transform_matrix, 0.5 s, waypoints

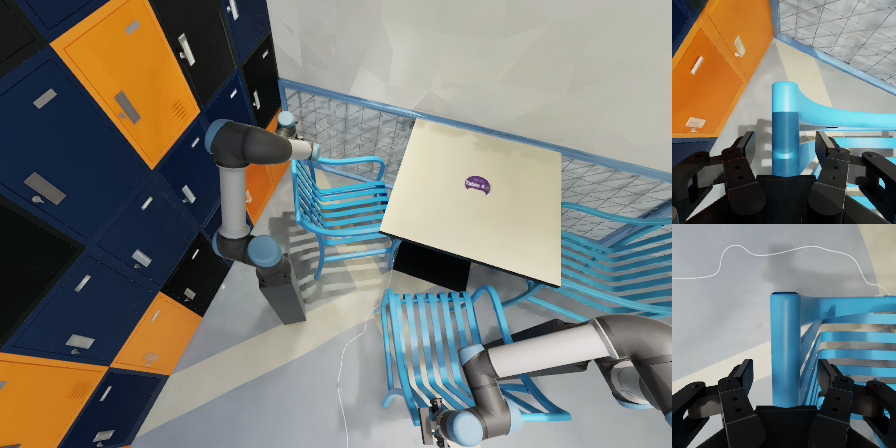R -388 -105 57, 0 0 -100, 96 28 0, 57. L 664 739 57, 34 14 -93, 36 -93 -1, 54. Camera -404 227 1270, 48 12 -87, 25 -97 0
right matrix: -0.278 0.961 0.000 -0.388 0.961 0.278 -0.001 -0.105 -0.001 0.000 -1.000 0.057; gripper: 0.057
left matrix: 0.867 0.365 0.338 0.664 0.337 -0.931 0.140 0.739 0.366 -0.008 -0.931 0.057; gripper: 0.054

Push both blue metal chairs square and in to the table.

right matrix: -0.276 0.961 0.000 -0.388 0.961 0.276 0.001 -0.106 0.000 0.000 -1.000 0.053; gripper: 0.053
left matrix: 0.865 0.370 0.340 0.667 0.343 -0.929 0.139 0.739 0.367 -0.004 -0.930 0.051; gripper: 0.050
